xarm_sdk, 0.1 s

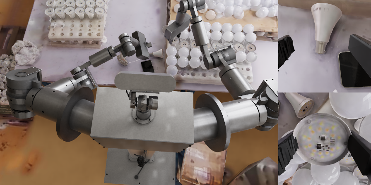R 567 -166 181, 0 1 -100, 70 -71 -1, 61. L 531 -21 92, 25 -52 -81, -96 -25 -13, 69. Camera -249 4 1370, 35 2 -94, 6 -100 0
right.set_servo_cartesian([567.2, -165.6, 181.4, -179.5, -0.3, 44.8])
right.set_gripper_position(536)
left.set_servo_cartesian([531.1, -20.6, 92.3, -170.7, -34.6, -80.4])
left.set_gripper_position(614)

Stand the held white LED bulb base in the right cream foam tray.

right.set_servo_cartesian([567.1, -165.4, 174.3, -179.4, -0.3, 44.9])
right.set_gripper_position(490)
left.set_servo_cartesian([531.8, -23.1, 85.7, -170.7, -34.6, -80.4])
left.set_gripper_position(546)
